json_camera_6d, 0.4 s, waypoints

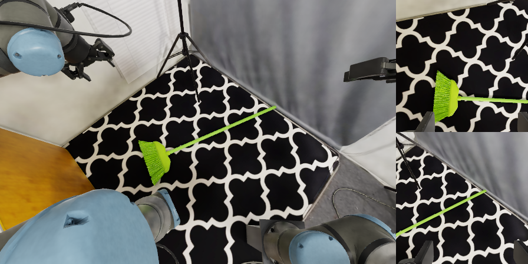R 373 -120 402, 3 -11 99, 100 4 -3, 88. L -325 -202 610, 7 17 98, 85 -53 3, 88. Camera 1176, -2 -42 -91
{"right": {"position": [0.373, -0.120, 0.402], "rotation": [0.035, -0.993, -0.114, 0.999, 0.038, -0.027], "gripper": 0.088}, "left": {"position": [-0.325, -0.202, 0.610], "rotation": [-0.523, -0.833, 0.179, 0.850, -0.526, 0.032], "gripper": 0.088}}

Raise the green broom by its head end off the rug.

{"right": {"position": [0.373, -0.120, 0.402], "rotation": [0.035, -0.993, -0.114, 0.999, 0.038, -0.027], "gripper": 0.088}, "left": {"position": [-0.292, -0.214, 0.754], "rotation": [-0.793, -0.569, 0.219, 0.609, -0.748, 0.263], "gripper": 0.088}}
